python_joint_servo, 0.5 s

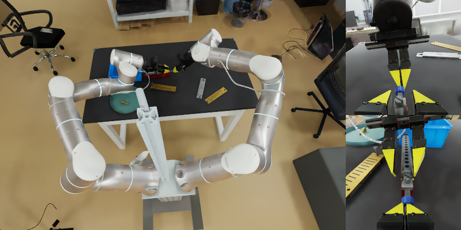R joints 3 -56 9 79 -10 42 -77, 738 -111 47, -4 71 -71, 100 6 0, 0. L joints 13 -66 -14 85 -11 62 113, 736 -48 75, 5 -89 -45, -99 1 -14, 24. Camera -173 -29 1036, 48 -3 -88, -9 -100 -2
right.servo_j([0.057, -0.984, 0.155, 1.382, -0.170, 0.740, -1.349])
right.gripper.move(0.000)
left.servo_j([0.221, -1.158, -0.251, 1.484, -0.193, 1.076, 1.965])
left.gripper.move(0.024)

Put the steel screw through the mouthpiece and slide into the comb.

left.servo_j([0.217, -1.128, -0.252, 1.501, -0.192, 1.065, 1.952])
left.gripper.move(0.026)
